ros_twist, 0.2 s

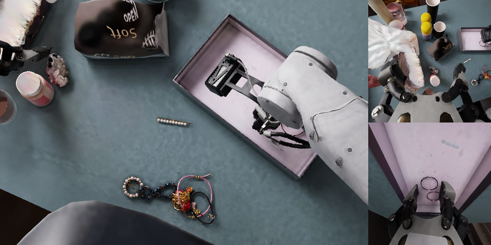R 422 -74 19, 1 5 -100, 97 -23 0, 53. L 352 343 218, 79 -22 -57, -26 -97 2, 120. Camera 197 -3 1033, 14 6 -99, 40 -92 0

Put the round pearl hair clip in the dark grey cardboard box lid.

right_twist: {linear: {x: -0.001, y: 0.001, z: 0.004}, angular: {x: 0.00, y: 0.00, z: -0.02}}
right_gripper: {position: 0.059}
left_twist: {linear: {x: 0.000, y: 0.000, z: 0.000}, angular: {x: 0.00, y: 0.00, z: 0.00}}
left_gripper: {position: 0.120}
